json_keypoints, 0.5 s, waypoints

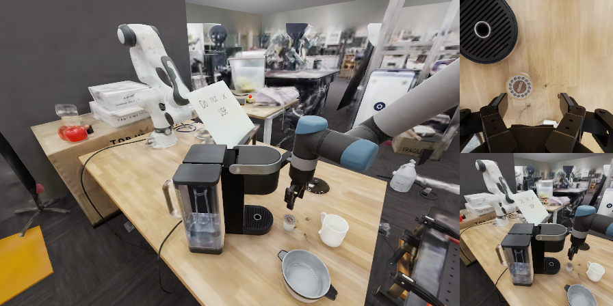R 506 132 117, 1 0 -100, 13 -99 0, 65. Camera 266 594 594, 69 -52 -50, -61 -79 -3
{"arm": {"points": [505.3, 132.1, 237.3, 500.6, 174.5, 117.4, 511.9, 90.0, 117.3]}}

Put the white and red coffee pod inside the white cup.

{"arm": {"points": [499.6, 158.0, 179.6, 494.6, 200.4, 59.6, 505.9, 115.7, 59.6]}}
